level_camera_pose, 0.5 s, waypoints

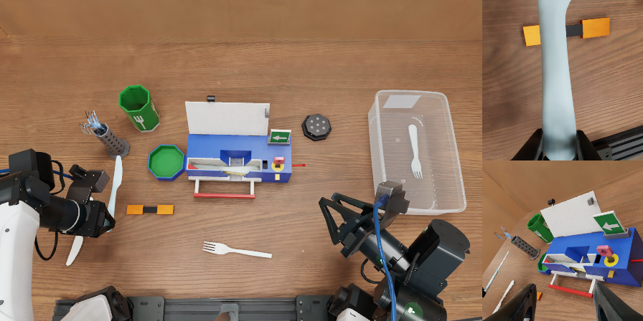R 159 607 146, -61 27 75, 71 60 36, 40. L -294 723 129, 30 95 3, 95 -30 -11, 22. Camera 861, -1 94 35, 100 1 0
R540652287439527575571560536040 L426681282530595503595470489022

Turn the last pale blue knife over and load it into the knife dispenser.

R518649284406500534517585549046 L464665278582557509557423472015
